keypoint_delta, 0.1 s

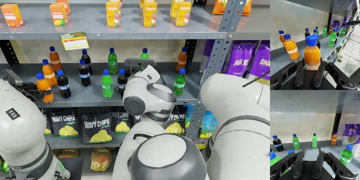R 40 502 755, 11 23 97, 99 0 -11, 50. L -420 599 708, 64 38 67, 73 0 -69, 55. Camera 690, 1 64 77, 100 -2 0

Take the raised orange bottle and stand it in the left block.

R516504524512500502511500495 L479500517462500540516500482
